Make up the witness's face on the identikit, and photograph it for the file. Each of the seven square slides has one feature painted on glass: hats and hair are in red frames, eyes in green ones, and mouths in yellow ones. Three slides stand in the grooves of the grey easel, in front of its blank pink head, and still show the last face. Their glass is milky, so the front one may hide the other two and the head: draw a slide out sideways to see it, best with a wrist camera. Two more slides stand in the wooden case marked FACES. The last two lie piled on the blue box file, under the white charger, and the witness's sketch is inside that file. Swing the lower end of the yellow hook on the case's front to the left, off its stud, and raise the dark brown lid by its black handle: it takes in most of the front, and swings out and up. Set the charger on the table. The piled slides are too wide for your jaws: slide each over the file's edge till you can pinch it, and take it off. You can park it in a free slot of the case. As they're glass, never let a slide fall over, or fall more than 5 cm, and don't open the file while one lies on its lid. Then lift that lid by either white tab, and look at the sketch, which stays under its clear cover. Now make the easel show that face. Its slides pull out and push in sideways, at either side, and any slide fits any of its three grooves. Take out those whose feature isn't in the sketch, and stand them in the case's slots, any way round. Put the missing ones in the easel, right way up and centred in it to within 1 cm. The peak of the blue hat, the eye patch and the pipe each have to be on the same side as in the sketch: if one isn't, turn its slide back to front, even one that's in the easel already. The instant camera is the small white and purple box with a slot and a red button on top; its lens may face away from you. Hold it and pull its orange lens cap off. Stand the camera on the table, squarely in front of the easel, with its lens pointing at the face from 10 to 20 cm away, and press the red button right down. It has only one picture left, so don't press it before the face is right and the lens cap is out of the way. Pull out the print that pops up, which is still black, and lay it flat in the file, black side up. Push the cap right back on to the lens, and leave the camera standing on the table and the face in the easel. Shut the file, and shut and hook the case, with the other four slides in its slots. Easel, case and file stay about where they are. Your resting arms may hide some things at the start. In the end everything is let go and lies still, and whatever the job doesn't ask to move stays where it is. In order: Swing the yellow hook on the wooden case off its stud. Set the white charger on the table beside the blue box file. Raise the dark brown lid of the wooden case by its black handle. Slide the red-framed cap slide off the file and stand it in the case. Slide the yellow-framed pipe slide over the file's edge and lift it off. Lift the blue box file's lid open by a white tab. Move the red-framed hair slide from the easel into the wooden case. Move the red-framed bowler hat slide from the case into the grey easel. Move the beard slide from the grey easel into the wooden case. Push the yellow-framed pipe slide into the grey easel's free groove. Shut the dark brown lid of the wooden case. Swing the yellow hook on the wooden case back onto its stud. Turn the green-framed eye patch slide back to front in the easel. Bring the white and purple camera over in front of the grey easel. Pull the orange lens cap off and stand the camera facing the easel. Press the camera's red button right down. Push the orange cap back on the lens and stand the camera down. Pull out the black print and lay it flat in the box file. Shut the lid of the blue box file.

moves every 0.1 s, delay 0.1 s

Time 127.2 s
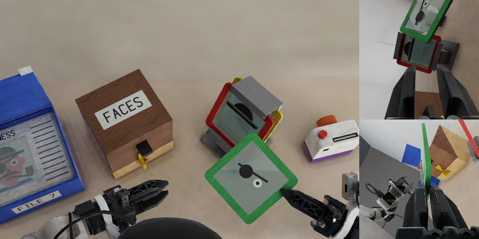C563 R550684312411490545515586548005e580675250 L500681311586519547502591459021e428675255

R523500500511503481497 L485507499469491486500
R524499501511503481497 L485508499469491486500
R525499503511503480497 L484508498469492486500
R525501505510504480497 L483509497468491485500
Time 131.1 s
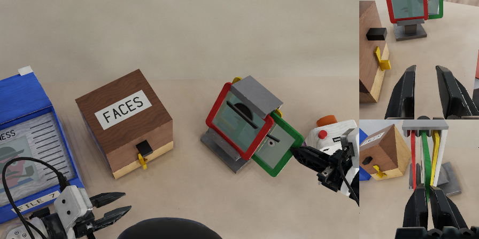C563 R554686335425529559566542563005e580672262 L483690310585528545547500412021e426668246

R483501516
R486501513
R491501508
R493501506
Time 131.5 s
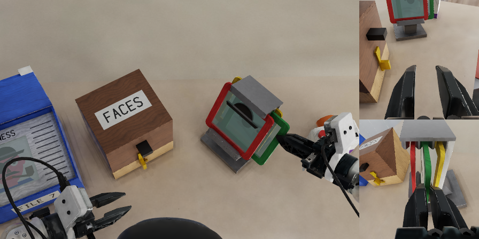C563 R549686339425529559566542563005e578673266 L483690310585528545547500412021e426668246

R493501506
R492501507
R492501507
R492501507
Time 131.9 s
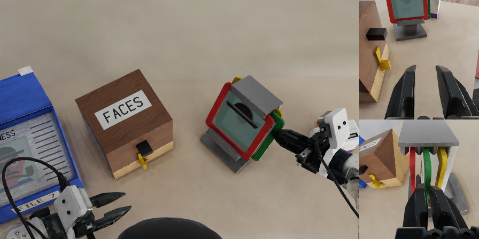C563 R547686342425529559565542563005e577673268 L483690310585528545547500412021e426668246

R492501506
R494501505
R496501503
R497501501
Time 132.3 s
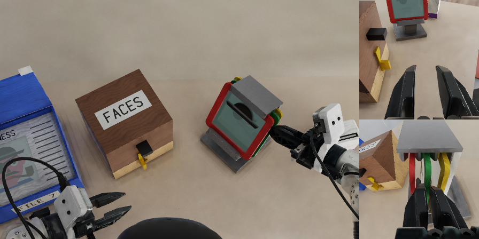C563 R546686343425529559565542563005e576673270 L483690310585528545547500412021e426668246

R498500501
R498500501
hold
hold
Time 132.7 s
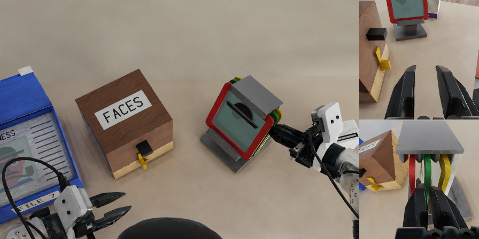C563 R546686344425530559566542563005e576673270 L483690310585528545547500412021e426668246

hold
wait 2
R500500500500500500514
R500500500500500501508
hold
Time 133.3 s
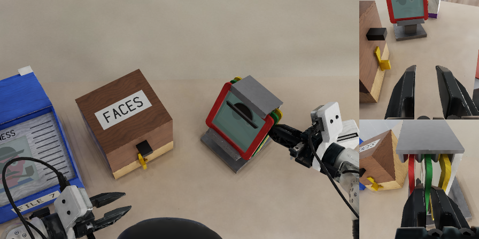C563 R546687344425530559566542562013e576673270 L483690310585528545547500412021e426668246

hold
hold
hold
R503500495
R508500491
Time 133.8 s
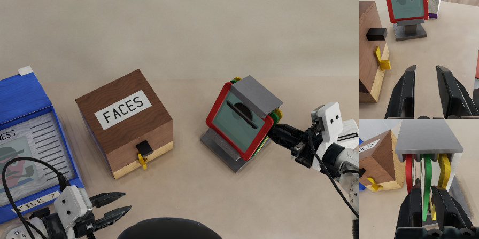C563 R546687343425530559565543563012e577673270 L483690310585528545547500412021e426668246

R511499488
R514497489
R520495486501504498500
R528492483502508496500
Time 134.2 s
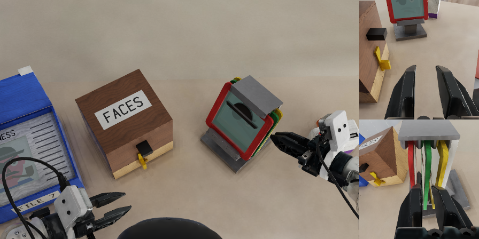C563 R550687338425530559566543562012e578673265 L483690310585528545547500412021e426668246

R525488492503514493500
R517483504504518492500
R515485512503523491500
R518492512502527490500
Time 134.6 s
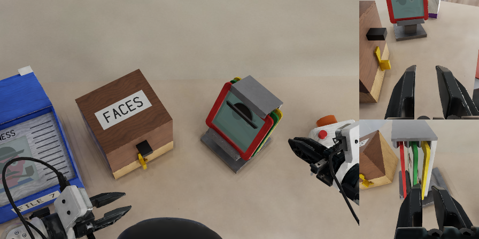C563 R557684338442534573581535548012e580673259 L483690310585528545547501412021e426668246

R520500511501530490511
R521506510500531491511
R521508508499531491518
R521510505498531490513
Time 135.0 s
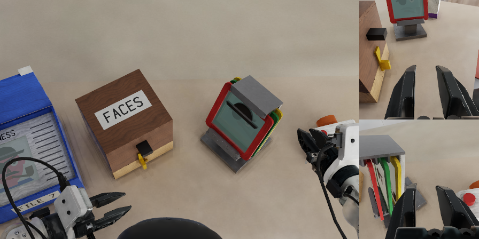C563 R564685342476538589596525515028e577677257 L483690310585528545547501412021e426668246

R518509502498531490518
R515507500498531490512
R513507498497531490529
R514507497496532489524
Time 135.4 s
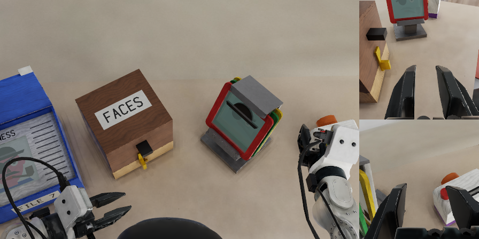C563 R569687343514540590596516478055e571684261 L483690310585528545547501412021e426668246

R514510497495532490525
R515513498494532491514
R517517498493532493507
R518519499493533493500
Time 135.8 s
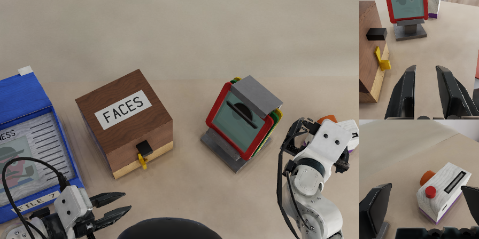C563 R574690344549543576582508443080e563688268 L483690310585528545547501412021e426668246

R513513498494522494500
R507507498497510495500
R503502497498502497500
hold
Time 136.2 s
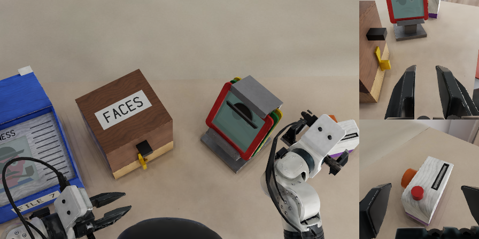C563 R577693343564544563569503428080e558689273 L483690310585528545547501412021e426668246

hold
hold
hold
hold
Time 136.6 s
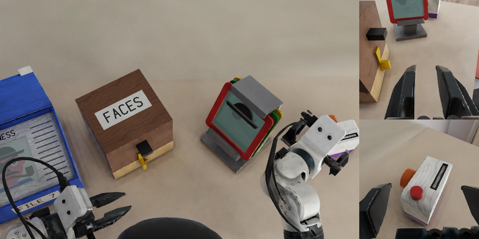C563 R577693343564544563570502428080e558689273 L483690310585528545547501412021e426668246

hold
hold
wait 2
R504507505
R508514508
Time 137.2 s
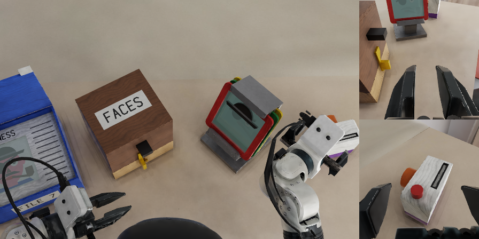C563 R577694343564544563570501429080e558689273 L483690310585528545547501412021e426668246

R508514507
R507512507
R506512507
R507512507
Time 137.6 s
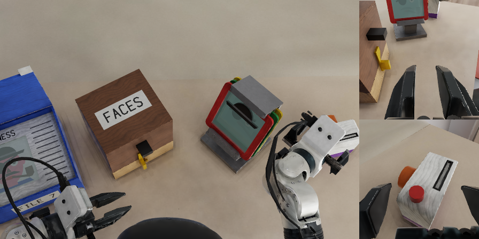C563 R580699345564545562570500428080e558689273 L483690310585528545547501412021e426668246

R506508506
R503503504
R501499503
R500498503502500500460
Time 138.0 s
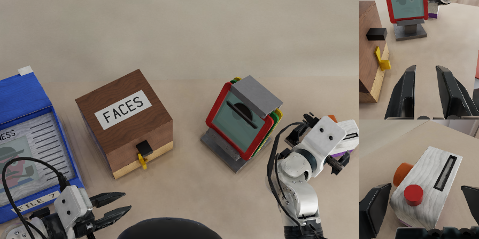C563 R581702346564545562570500428080e558689273 L483690310585528545547501412021e426668246

R500498502502500500460
R500498502501500500460
R499499501501500500460
R500499501501500500460
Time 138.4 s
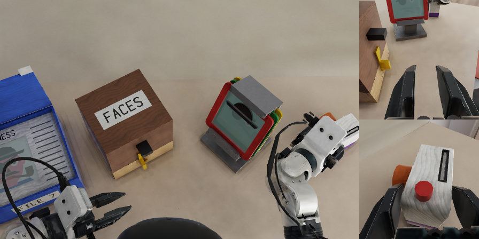C563 R581701347564544563570500428052e558689273 L483690310585528545547501412021e426668246

R500499501501500500460
R502492500
R505486498
R504487498
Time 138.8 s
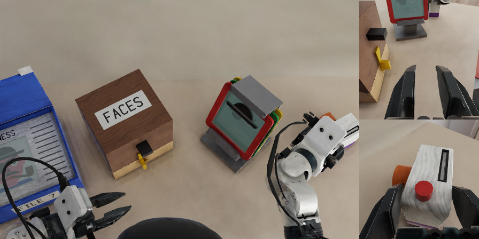C563 R582701346564545563570500429050e558689273 L483690310585528545547501412021e426668246

R503490499502501501460
R502493500502501500460
R502494501502501500460
R502494501
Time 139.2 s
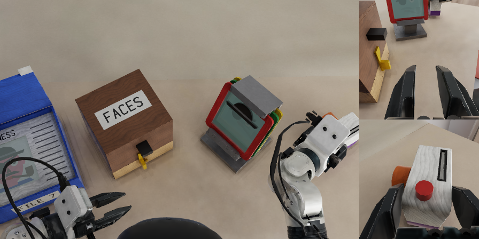C563 R582700346564545562570500429050e559688273 L483690310585528545547501412021e426668246

R502494501
R501495501
R501496501
R501497501
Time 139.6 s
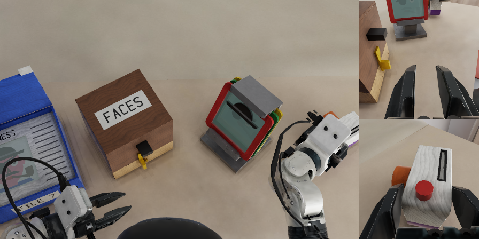C563 R582699346564544563570501428050e559688273 L483690310585528545547501412022e426668246

hold
hold
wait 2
R488498491504489502490
R476496482509479503490
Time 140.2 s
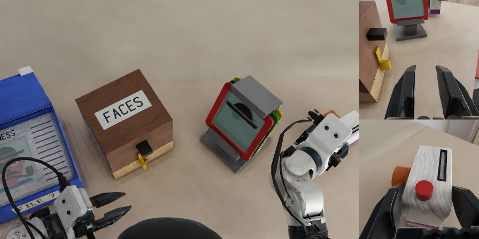C563 R582698345562543565571502430050e560689269 L483690310585528545547501412021e426668246

R470494477510475505490
R470490480510476506490
R472490477508477508490
R475492472506479508490
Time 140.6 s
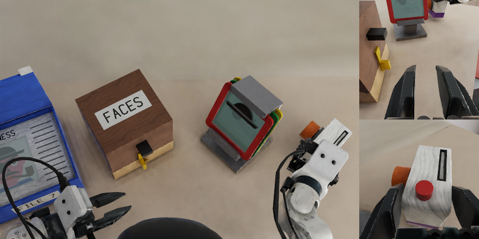C563 R572697337538539584588511454050e565689254 L483690310585528545547501412021e426668246

R469492462503475512490
R465491454500471515490
R466490456498473515490
R469490463497476515490
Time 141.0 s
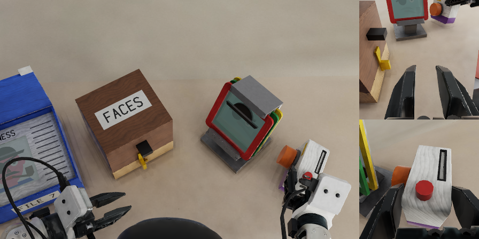C563 R561696322505543590596524483050e570684238 L483690310585528545547501412021e426668246

R474492471496481512490
R479496475494484510490
R479496479494486509490
R480498481493487509490
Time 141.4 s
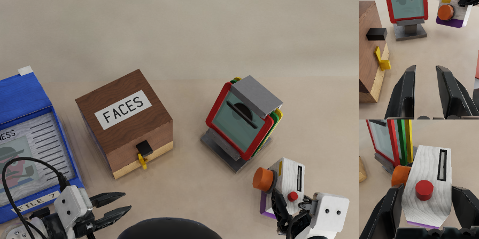C563 R552693314479546586594535504050e573676230 L483690310585528545547501412021e426668246

R477499484493487508490e510482498
R475500486492487507490e512484504
R473500492492489506490
R471501497493490506490
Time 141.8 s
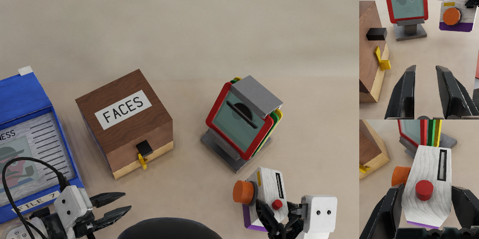C563 R542691310462550578590540518050e577672233 L483690310585528545547501412022e426668246

R472504501493493503490
R474507503494495501490
R475508505495498499490
R477509506496499498490
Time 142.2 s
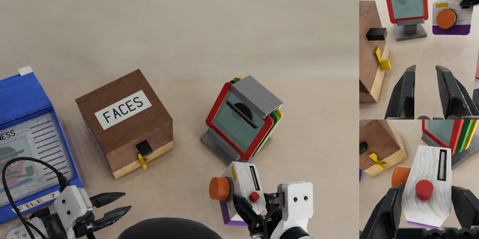C563 R532690313456551574588540525050e579675244 L483690310585528545547501412021e426668246

R473510511499503494490
R468511515502505492490
R463513517507510486490
R463518516509514480490
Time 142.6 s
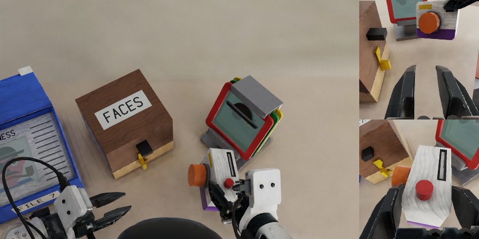C563 R521689320464549580593530523050e571683259 L483690310585528545547501412021e426668246

R465520514512517476490
R469520512514518473490
R482522507509512481490
R493522503504506489490
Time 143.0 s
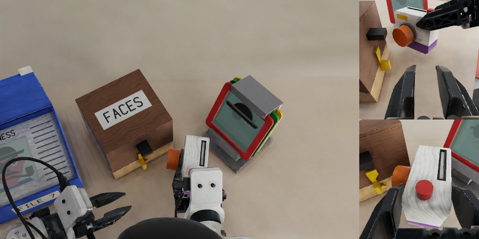C563 R509694326491542591600503508049e555692268 L483690310585528545547501412021e426668246

R501523500500502496490e496507485
R499521500e497507483
R498514500
R498505501
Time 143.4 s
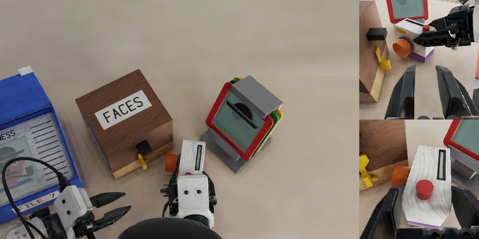C563 R510701327495542591600498506049e552694266 L483690310585528545547501412022e426668246

R497502498500500501518
R497502497499500501518
R496503497499500501515
R496505496
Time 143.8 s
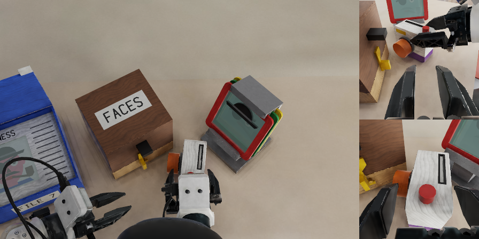C563 R510700327495540592600499506066e552694266 L483690310585528545547501412022e426668246

R498506497
R498505498
R499503498
R499502499
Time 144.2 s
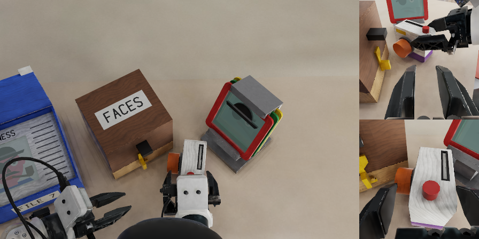C563 R510701327495541591600499506066e552694266 L483690310585528545547501412022e426668246

hold
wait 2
R503481500500493500500
R506462500500485501500
R511460499501479504500
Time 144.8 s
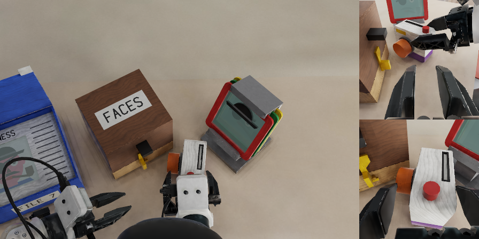C563 R510696327488541590599498513066e556692266 L483690310585528545547501412022e426669246

R514471496501477507500
R517483494501478508500 L515502501496491496500
R516485494502479510500 L530504502492483492500
R517489494502480508500 L538510503490480490500
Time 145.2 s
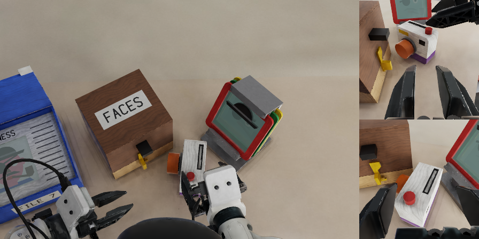C563 R516691324462541583592505540066e570684262 L487690311581526553556496417022e428672246

R518491494503480506500 L535516505489481492500
R521494493505481504500 L533512509491485493523
R524497493505481503500 L533504511494488494523
R526496491507480502500 L536494516496488496525
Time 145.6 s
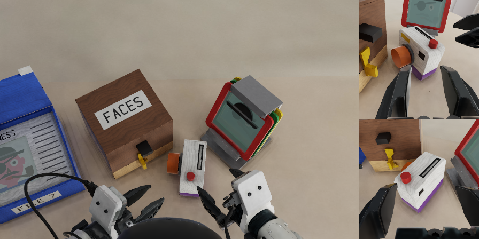C563 R522692318440539570578511561066e579675251 L498692316570522568572482432043e437684251

R528495490508479502500 L539489519497488498514
R532495487509478501500 L533493515497489504519
R534495484509477500500 L523502510497490510513
R539497478509476498500 L513511509497489519518e532507535
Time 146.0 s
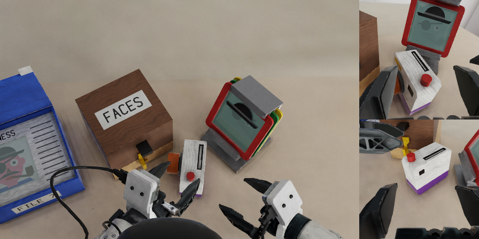C563 R531693312421533553558509581066e582669244 L508688324557523579582483446067e450694264

R541498474509475497500 L509514511498487525513e537503535
R530498484507484497500 L506514506498492519507
R517496496505494498500 L504510499498497510500
R507495502503499499500 L501505497499500504500
